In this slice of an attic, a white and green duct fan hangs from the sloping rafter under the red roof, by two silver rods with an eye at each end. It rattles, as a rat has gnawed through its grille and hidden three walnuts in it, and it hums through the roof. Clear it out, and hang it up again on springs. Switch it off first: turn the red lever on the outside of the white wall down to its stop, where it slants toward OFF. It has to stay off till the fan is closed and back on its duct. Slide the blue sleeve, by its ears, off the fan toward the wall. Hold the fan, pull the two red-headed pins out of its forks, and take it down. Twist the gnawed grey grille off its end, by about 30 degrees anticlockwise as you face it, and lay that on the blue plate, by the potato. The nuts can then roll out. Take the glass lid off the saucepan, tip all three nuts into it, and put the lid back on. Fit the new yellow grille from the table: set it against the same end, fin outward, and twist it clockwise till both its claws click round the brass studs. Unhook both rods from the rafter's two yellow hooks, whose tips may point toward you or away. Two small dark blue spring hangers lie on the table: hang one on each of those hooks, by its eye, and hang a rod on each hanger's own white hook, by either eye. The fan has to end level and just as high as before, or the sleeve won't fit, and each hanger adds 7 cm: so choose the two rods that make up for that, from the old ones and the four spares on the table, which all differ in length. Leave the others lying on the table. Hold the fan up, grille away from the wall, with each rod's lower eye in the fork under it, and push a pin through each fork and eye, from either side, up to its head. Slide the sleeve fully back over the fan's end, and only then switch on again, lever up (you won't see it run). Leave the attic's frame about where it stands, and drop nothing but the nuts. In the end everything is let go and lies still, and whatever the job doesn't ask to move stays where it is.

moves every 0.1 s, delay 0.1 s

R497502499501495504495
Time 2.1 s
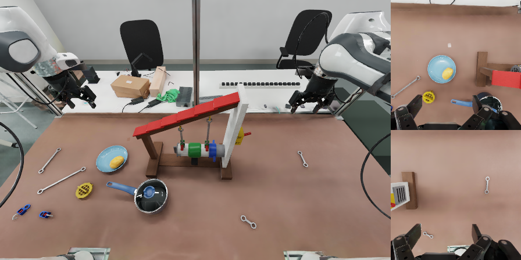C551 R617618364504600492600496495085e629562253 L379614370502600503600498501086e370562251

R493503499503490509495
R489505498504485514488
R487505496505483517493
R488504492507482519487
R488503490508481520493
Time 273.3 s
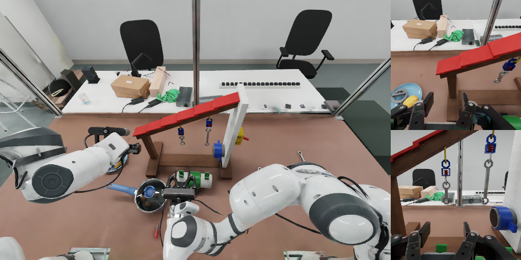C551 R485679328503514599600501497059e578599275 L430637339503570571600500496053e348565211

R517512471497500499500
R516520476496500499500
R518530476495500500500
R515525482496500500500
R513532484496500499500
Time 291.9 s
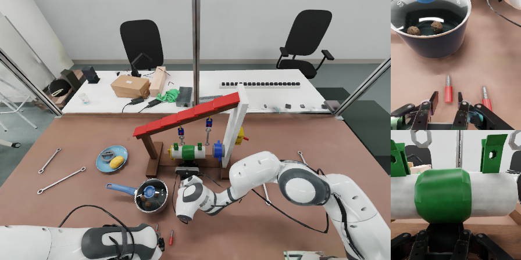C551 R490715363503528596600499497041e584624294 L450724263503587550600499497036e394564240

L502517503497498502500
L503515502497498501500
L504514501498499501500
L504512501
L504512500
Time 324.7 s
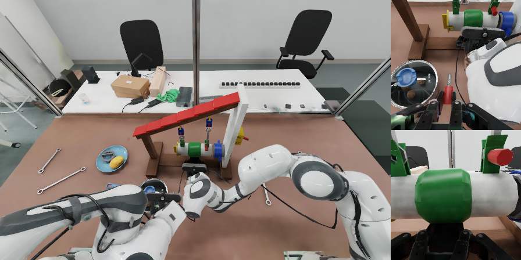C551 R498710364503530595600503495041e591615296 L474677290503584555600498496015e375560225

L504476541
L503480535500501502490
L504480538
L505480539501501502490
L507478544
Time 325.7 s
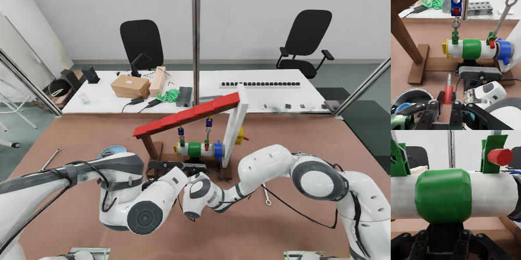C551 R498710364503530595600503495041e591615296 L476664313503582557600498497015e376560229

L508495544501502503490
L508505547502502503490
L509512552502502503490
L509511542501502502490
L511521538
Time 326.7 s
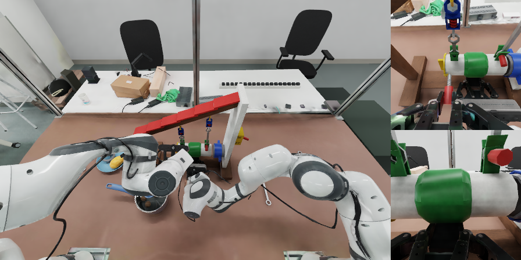C551 R498710364503530595600503495041e591615296 L478673337500580560600502497015e387563246

L510517530
L509513526
L508510525
L508507523
L508505522
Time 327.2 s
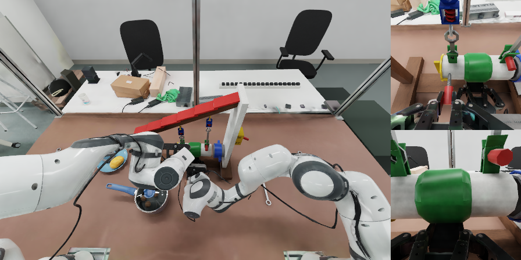C551 R498710364503530595600503495041e591615296 L479679344500580560600502497015e391566253

L507504520
L507503519
L507502518
L507501519
L507500519
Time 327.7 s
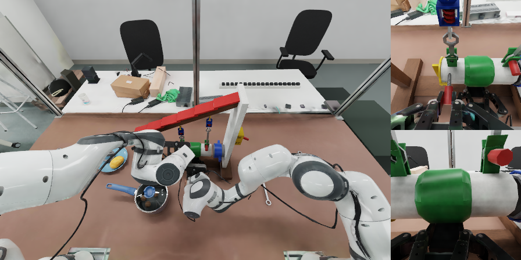C551 R498710364503530595600503495041e591615296 L479681347500580560600502497016e393567255

L507499516
L507499513
L506499511
L506499510
L506499510
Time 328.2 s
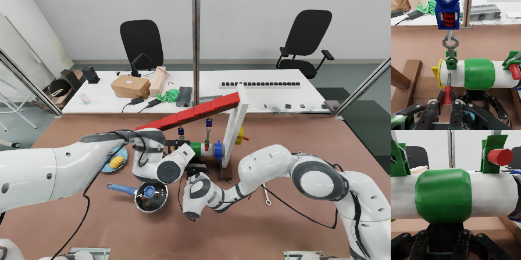C551 R498710364503530595600503495041e591615296 L479681349500580560600501498015e394568257

L506499510
L506499510
L505500509
L503500506
L502501503
hold
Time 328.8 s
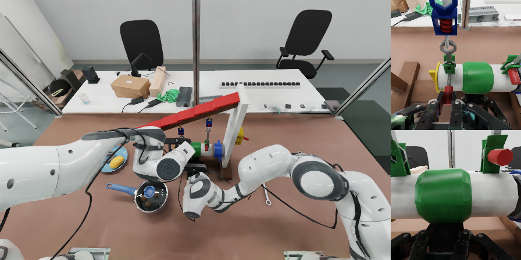C551 R498710364503530595600503495041e591615296 L480681352502579561600500497015e394568258

L501499498
L501498497
L501498497
L501498497
L500498498
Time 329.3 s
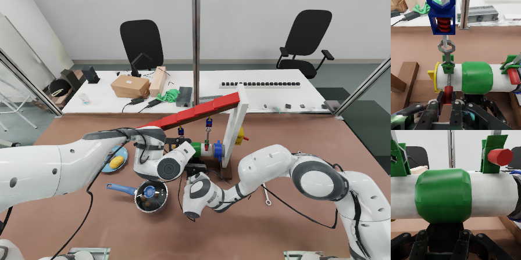C551 R498710364503530595600503495041e591615296 L481681352503580560600499497015e394569258

L498498499
L497498500
L497498500
L498498500
L498498499
L498498499
L497498500498500500490
L495498501496501499490
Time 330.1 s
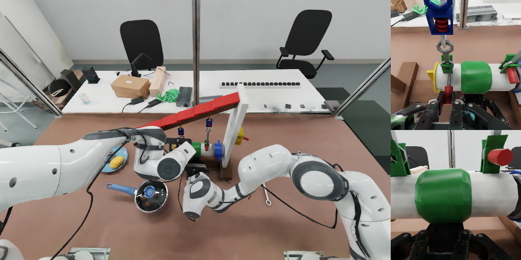C551 R498710364503530595600503495041e591615296 L481681352503580560600500496015e394569259

L495498503495501499490
L496498504495500498490
L497499504496499498490
L499499503497499498490
L501501502497499499490
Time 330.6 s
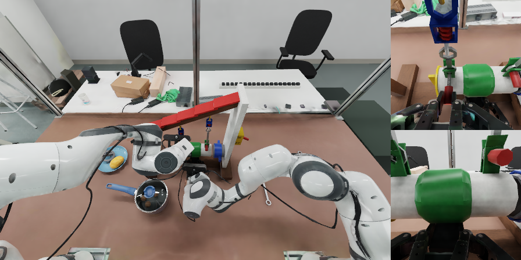C551 R498710364503530595600503495041e591615296 L480680355504581559600500494015e393569259

L502502502497499499490
L502502502497498499490
L502502501497498499490
L502503501497498499490
L501503501498498499490
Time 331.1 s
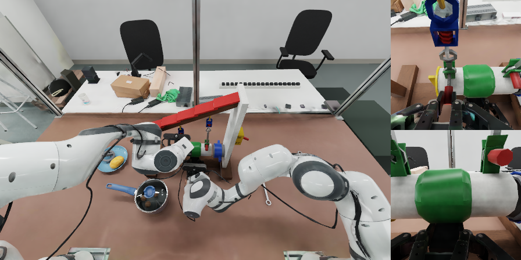C551 R498709364504530595600503495041e591615296 L480680355504581558600500493015e393569260

L501503501498498499490
L501503501498498499490
L501503501498498499490
L501502501498498499490
L501502501498498499490
L501502501
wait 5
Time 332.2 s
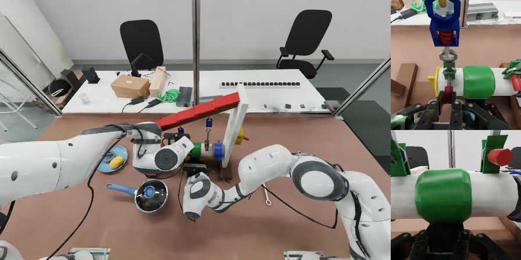C551 R498710363503530595600503495041e591615296 L480680356504582557600498495015e393569260

hold
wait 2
L499500503
L500500507
L500500510
L500500512
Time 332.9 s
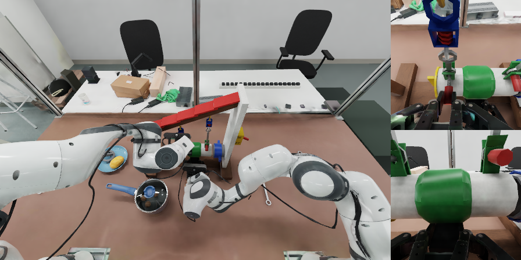C551 R498710363503530595600503495041e591615296 L480681356504582557600498495015e394569261

L500500511
L500500510
L500500509
L500500509
L500500509
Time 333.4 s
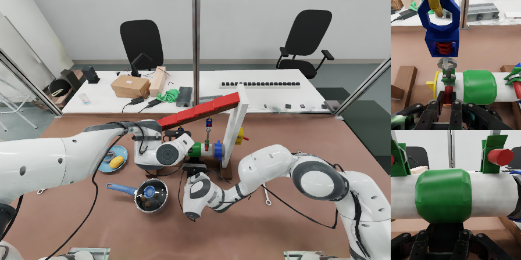C551 R498710363503530595600503495041e591615296 L480681360504582557600499495015e394571263

L500500506
L500500504
L500500502
hold
hold
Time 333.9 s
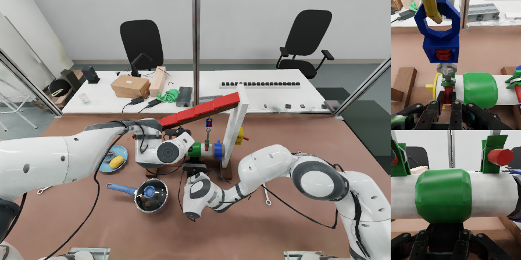C551 R498710363503530595600503495041e591615296 L480681362504582557600499495015e395571264

hold
L500499502
L500499504
L500499503
L500500503
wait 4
L500500501500500500521
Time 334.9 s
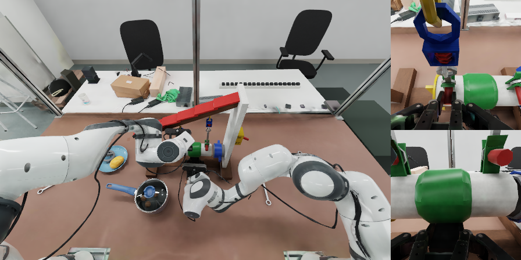C551 R498709364504530595600503495041e591615296 L481681362504582557600499495015e395571264

L500500501500500500521
L500500501500500500521
L500500500500500500511
hold
L499501498
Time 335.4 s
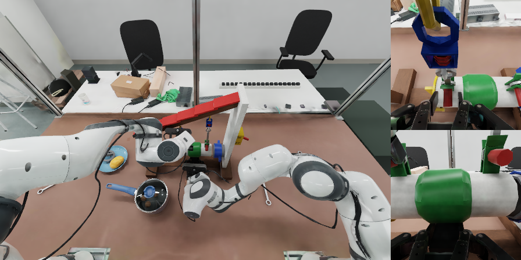C551 R498710364503530595600503495041e591615296 L481681363504582557600499495036e395571264

L499501498
L499500498
L499500498
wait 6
L498490491
L498479483
L489470476499500500505
L479462469499500501505
L473465470500500501505
R500501501 L461470471499500501510
R500502501 L452477472498499501510
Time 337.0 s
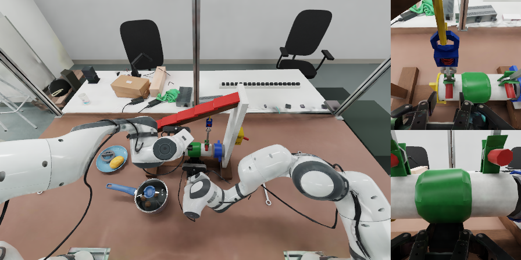C551 R498710364503530595600503495041e591615296 L479672358505583555600498495042e391568258

R500503501 L446482472496499501510
R500503501 L457487478
R500503500501500500490 L458486477498500500511
R500503500 L458485477498500500511
R500503500 L454484475497500500510
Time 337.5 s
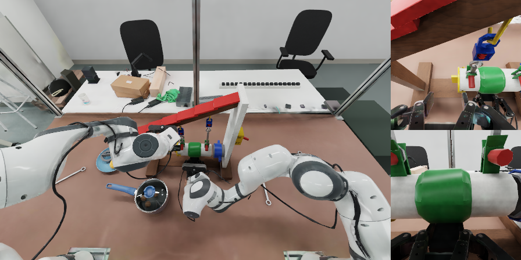C551 R498710364504531595600503495041e591615296 L465667352502586551600500496057e383563247

R500503500 L462486480
R500503500 L458484480499500500510
R500503500 L456484478499500500510
R500502500 L451483476498500500509
R500502500 L459486480
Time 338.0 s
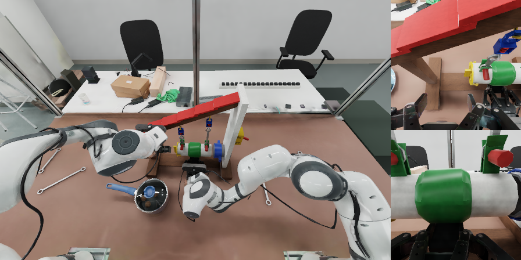C551 R498710364504530595600503495041e591616296 L453663348502588547600500495072e377560237

R500502501501500500523 L458485478498499500509
R500502501501500500523 L457485475498499500509
R500502501501500500523 L458486475497499500509
R500503500500500501516 L458485475497500500505
R501504499 L459485475497500500505
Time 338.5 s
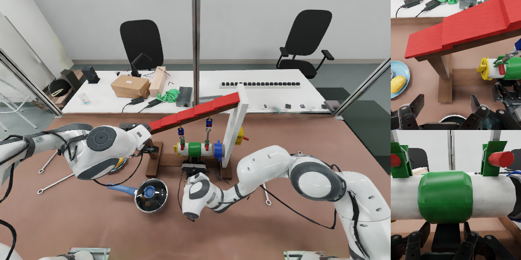C551 R498710364504529596600503495059e590616296 L440659344502590544600500496081e370559228

R501505499 L471489479499500500505
R502506499 L482493483
R502506499 L491496486
R502506499 L495499488
R502504487 L496499490
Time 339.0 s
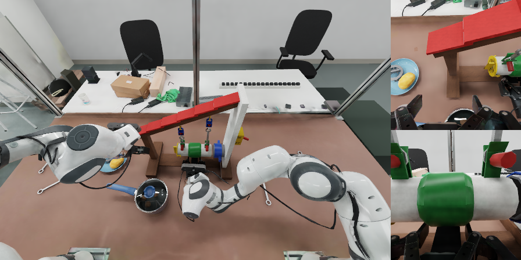C551 R498709364504528596600503495063e590616296 L431656341501591543600501496086e364560221

R501502476 L496499491
R502501464 L496498492
R503499456 L495498492
R511495453496500501500 L495498492
R520491453494501500500 L495498492
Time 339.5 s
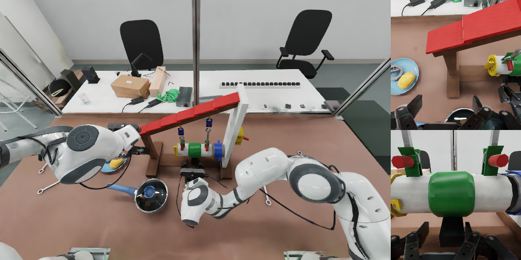C551 R496709357503527596600503496063e589615295 L431656340501591542600501496086e364560220

R535484465491501500489 L495498492
R548477476490501500489 L495498492
R555473486489500500490 L496498492
R561472491488499499491 L496498493
R562475490486499499491 L498498495
